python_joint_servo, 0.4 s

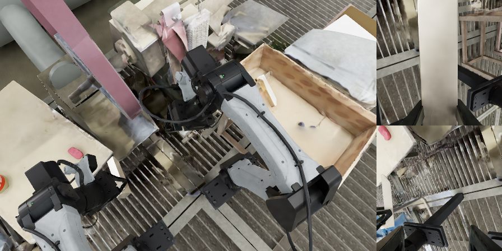R joints -5 62 65 -81 -31 18, 191 -107 222, 21 50 -84, -28 -79 -54, 57. L joints 4 66 51 -74 31 3, 173 106 151, 5 -51 -86, 0 -86 51, 27. Camera -5 -4 821, 29 -20 -94, -60 -80 -1
right.servo_j([-0.083, 1.090, 1.126, -1.407, -0.549, 0.321])
right.gripper.move(0.057)
left.servo_j([0.071, 1.148, 0.889, -1.295, 0.536, 0.053])
left.gripper.move(0.027)

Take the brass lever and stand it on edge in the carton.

right.servo_j([-0.017, 0.984, 0.936, -1.296, -0.746, 0.546])
right.gripper.move(0.050)
left.servo_j([-0.367, 0.994, 0.811, -1.099, 0.734, -0.292])
left.gripper.move(0.000)
